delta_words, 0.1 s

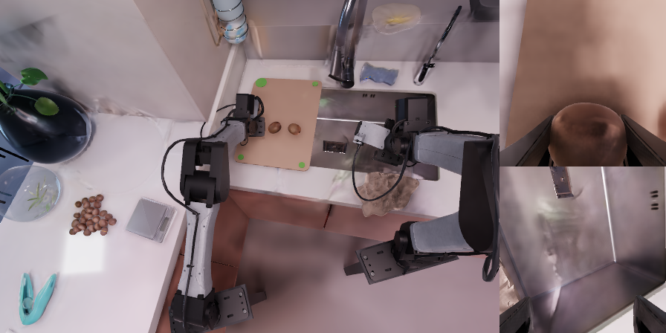R 255 725 368, 2 87 50, 37 -47 80, 66. L -142 840 538, 5 85 53, 99 1 -11, 42. Camera 1080, -17 90 40, 98 19 0

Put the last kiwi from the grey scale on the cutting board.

R right 0 tipaway 0 close 1 L right 0 tipaway 0 close 3
